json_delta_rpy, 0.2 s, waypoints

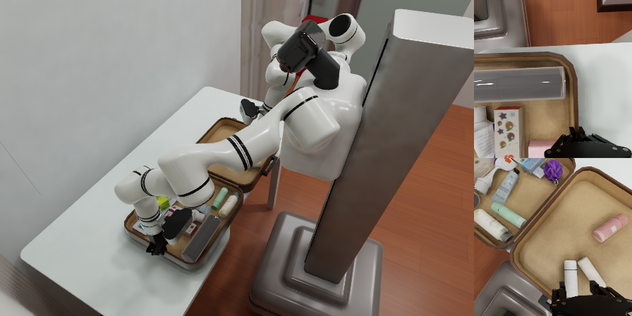R 204 -67 103, 18 12 -98, 58 -81 1, 44. L 318 409 43, 0 0 -100, 7 100 0, 6. Camera -72 711 894, 29 -64 -71, -91 -42 0

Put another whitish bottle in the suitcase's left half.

{"right": {"position": {"x": -5.1, "y": -5.9, "z": -1.0}, "rotation": {"roll": 0.2, "pitch": 0.7, "yaw": -1.9}}, "left": {"grip": 0.00}}
